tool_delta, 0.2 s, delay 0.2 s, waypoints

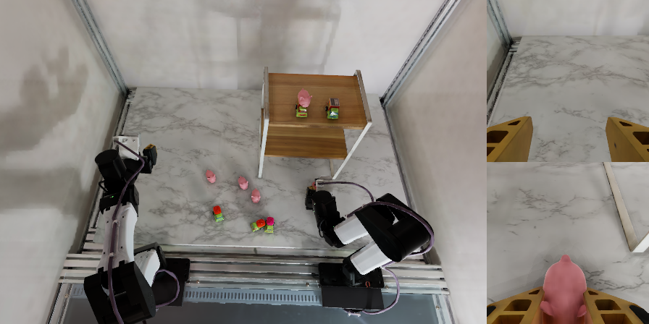R 283 951 411, 6 51 86, 100 -4 -5, 21. L -308 766 472, 5 36 93, 100 0 -5, 49. Camera 978, 2 88 48, 100 -2 0

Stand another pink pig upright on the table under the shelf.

R532485529510519506498 L499501500500499501501
